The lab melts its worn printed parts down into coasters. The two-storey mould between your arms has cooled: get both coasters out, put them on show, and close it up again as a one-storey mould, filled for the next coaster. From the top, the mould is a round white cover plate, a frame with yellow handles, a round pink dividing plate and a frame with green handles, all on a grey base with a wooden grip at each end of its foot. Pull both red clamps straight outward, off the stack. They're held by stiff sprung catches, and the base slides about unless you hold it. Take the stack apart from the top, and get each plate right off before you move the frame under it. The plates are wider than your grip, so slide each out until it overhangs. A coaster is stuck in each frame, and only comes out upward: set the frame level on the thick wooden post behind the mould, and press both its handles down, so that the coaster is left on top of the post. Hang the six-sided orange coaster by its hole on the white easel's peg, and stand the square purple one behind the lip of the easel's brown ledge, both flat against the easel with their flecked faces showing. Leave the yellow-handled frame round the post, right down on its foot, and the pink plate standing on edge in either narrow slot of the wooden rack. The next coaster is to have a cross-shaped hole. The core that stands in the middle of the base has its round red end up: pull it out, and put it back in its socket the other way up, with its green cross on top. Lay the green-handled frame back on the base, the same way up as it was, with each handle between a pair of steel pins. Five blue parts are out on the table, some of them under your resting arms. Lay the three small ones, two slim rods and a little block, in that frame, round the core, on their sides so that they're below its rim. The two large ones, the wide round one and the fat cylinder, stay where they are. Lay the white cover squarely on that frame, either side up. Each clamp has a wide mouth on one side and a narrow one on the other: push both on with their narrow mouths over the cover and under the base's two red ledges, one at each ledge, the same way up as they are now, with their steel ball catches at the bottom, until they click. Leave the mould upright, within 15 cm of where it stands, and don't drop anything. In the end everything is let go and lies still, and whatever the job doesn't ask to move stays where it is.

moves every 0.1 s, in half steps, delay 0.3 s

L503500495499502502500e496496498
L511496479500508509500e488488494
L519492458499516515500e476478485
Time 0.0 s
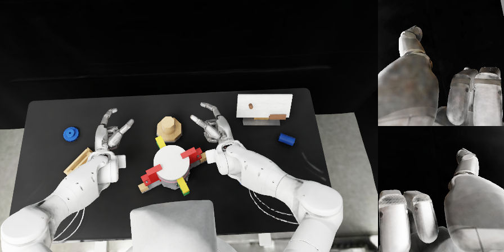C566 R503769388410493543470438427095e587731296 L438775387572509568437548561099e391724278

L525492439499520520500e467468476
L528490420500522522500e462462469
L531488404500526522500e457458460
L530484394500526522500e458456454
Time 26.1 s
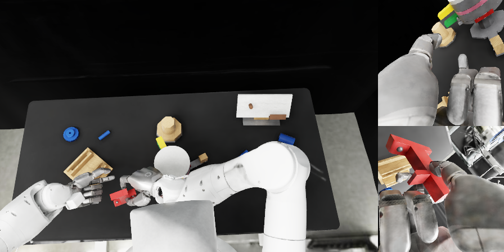C566 R446766314446582478527492404017e550684312 L429773333592502539504599484041e370697249

R500528496e475500501
R499526497501502498490e475502501
R499522497501502498490
R501520498500502496490
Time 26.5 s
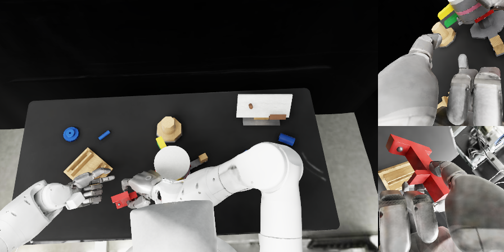C566 R446774314449583479525491404017e546686313 L429773333592502539504599484041e370697249

R501520498
R501518498501502498490
R501518498
R500516500501502498490
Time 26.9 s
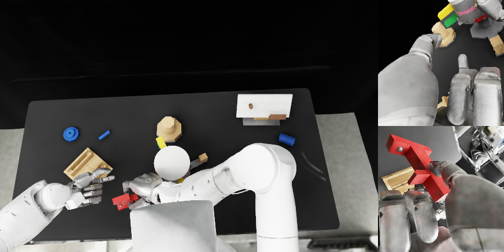C566 R446777313450584480524491403017e542687313 L429773333592502539504599484041e370697249

R500512500
R500510500501502498490
R500512500
R500510500
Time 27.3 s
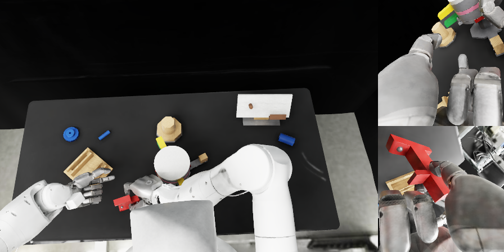C566 R446781313451585481522491403017e540689313 L429773333592502539504599484041e370697249

R501508498499500497490
R500508500
R500508500
R501508498
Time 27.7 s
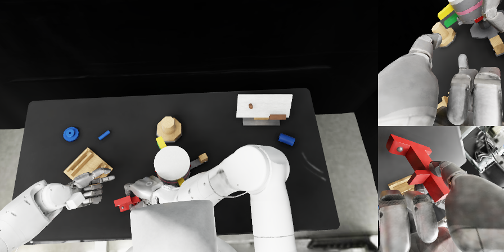C566 R446783313452585481522491403017e539690314 L429773333592502539504599484041e370697249

R500508500501502498490
R500508500
R500508500e504512502
R500508500e504514502
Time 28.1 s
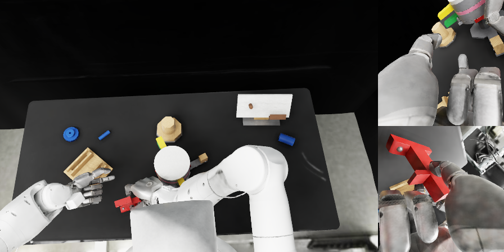C566 R446785313453586481521490403017e539691314 L429773333592502539504599484041e370697249

R502508501
R502508501501502498490
R500504500
hold
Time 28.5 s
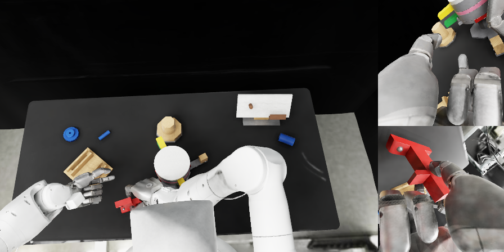C566 R446787312453586481521490403017e538693314 L429773333592502539504599484041e370697249

hold
hold
hold
R500512500
